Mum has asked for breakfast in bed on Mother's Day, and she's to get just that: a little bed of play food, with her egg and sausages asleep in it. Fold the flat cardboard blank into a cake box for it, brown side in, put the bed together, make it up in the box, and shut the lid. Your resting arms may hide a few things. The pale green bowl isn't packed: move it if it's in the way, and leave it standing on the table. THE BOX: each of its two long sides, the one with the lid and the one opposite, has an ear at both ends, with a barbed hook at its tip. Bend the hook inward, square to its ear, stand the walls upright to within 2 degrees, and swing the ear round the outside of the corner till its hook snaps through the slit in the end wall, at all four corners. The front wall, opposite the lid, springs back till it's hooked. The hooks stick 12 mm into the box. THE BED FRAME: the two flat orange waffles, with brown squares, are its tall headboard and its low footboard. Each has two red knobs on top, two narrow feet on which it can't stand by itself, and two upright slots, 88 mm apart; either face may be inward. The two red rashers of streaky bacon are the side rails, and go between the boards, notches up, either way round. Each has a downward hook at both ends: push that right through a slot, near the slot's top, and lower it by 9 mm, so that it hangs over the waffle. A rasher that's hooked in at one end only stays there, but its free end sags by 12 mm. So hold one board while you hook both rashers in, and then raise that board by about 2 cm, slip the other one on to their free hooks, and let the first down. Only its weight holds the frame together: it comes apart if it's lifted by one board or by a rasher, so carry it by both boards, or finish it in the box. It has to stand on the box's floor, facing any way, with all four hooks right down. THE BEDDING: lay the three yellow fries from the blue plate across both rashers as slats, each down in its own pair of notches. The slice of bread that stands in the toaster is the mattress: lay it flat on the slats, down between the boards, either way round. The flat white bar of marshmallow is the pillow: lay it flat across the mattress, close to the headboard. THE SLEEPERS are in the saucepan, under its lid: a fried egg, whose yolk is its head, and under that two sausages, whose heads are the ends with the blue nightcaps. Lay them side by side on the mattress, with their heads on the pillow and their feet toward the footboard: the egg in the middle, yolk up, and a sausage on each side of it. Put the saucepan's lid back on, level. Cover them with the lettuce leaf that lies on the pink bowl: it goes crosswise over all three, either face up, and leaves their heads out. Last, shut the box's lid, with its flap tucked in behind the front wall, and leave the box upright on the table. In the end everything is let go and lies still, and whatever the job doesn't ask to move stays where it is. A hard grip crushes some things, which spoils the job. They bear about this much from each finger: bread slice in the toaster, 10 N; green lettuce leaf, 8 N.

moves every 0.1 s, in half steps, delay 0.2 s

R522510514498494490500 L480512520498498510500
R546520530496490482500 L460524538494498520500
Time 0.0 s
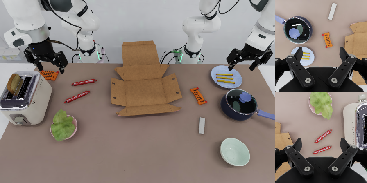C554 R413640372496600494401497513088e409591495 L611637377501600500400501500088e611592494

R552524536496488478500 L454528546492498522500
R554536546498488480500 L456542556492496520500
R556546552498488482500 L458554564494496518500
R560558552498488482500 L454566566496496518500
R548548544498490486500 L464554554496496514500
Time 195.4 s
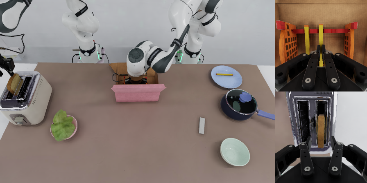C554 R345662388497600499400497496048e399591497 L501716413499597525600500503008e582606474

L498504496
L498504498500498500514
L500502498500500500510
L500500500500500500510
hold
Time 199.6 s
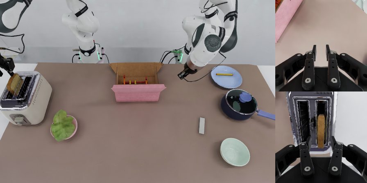C554 R345662388497600499400497496048e399591497 L571694416491595530580488559026e608590505

L564504532498474502500
L568504534498472502500
L580506536498470502500
L566504532498474500500
L570504534498474500500
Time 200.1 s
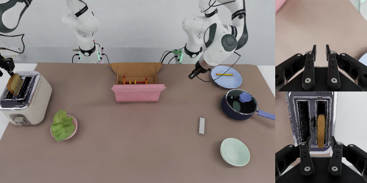C554 R345662388497600499400497496048e399591497 L587695419486594530570488570026e611590511

L572506534498474498500
L584508536498472498500
L568506532498476498500
L570506536498476498500
L572506536496476498500
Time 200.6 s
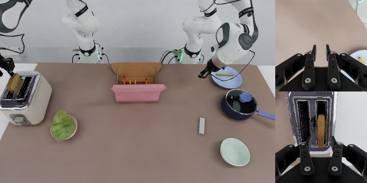C554 R345662388497600499400497496048e399591497 L600696422482594528561488578026e613590515

L582508540496474496500
L566506536496478498500
L566508538496476498500
L568508540496476498500
L578510542496472498500
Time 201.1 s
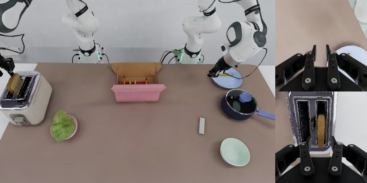C554 R345662388497600499400497496048e399591497 L616698426478594525549489586026e614590520

L562508538496476498500
L562510540496476498500
L564512544494476498500
L572516548494472498500
L556512542494476498500
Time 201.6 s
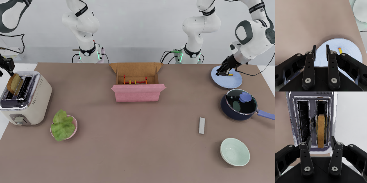C554 R345662388497600499400497496048e399591497 L630700430476595521537489592026e615590524

L554516546492474498500
L554520548492474496500
L558524552490472496500
L546520548492474496500
L534522544490476498500
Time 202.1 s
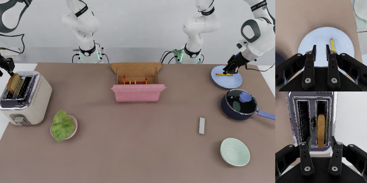C554 R345662388497600499400497496048e399591497 L642703436474595515525491597026e615591527

L522524536490478496500
L516524532490480496500
L512522530492482496500
L508516526494484496500
L504512524494486496500
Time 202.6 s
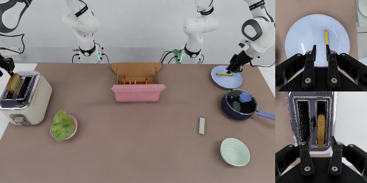C554 R345662388497600499400497496048e399591497 L651709442474596507512496599026e614592531

L504510522494486498500
L502510520494486498500
L504510522494486498500
L502508520494488498500
L498504518496490498500
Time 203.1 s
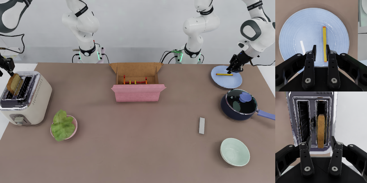C554 R345662388497600499400497496048e399591497 L653711444474597504508498600026e614592532

L494500514496492498500
L492498512498494498500
L492498510498494498500
L492498512498494498500
L492496510496494498500
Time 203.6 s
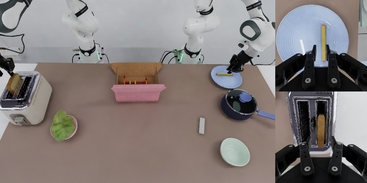C554 R345662388497600499400497496048e399591497 L654712445475597503505498600026e614592533

L494496508
L496496504
hold
hold
L504502498
